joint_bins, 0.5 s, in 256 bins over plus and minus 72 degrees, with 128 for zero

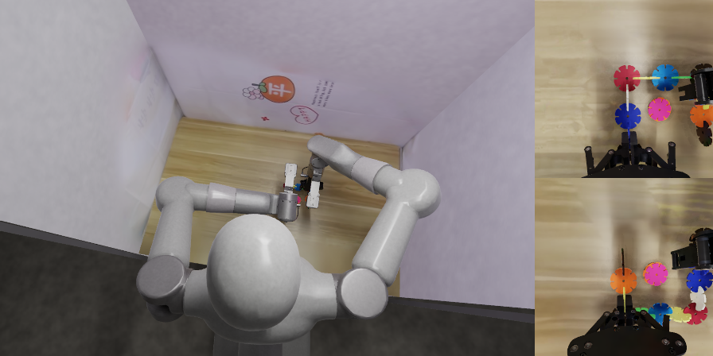R joints 89 29 -125 -77 -3 -42 56, 377 -175 52, -26 1 -97, 7 100 0, 1. L joints -63 5 101 -93 -134 -3 80, 333 -79 53, 31 -3 -95, -6 -100 1, 1. Camera 18 -10 1261, 32 1 -95, 3 -100 0

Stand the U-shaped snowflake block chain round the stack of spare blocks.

126 127 128 130 126 128 127 0 129 128 129 130 129 128 126 0
